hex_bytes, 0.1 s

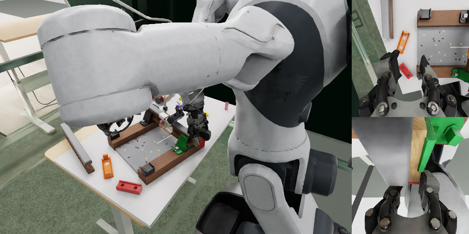R 99 596 644, 19 96 -20, 70 1 72, 32. L -214 482 592, -33 87 37, 75 0 67, 37. Camera 698, 0 60 80, 100 0 0

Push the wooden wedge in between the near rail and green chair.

7ED7FD7FC800800800FFF800800800800800800B11
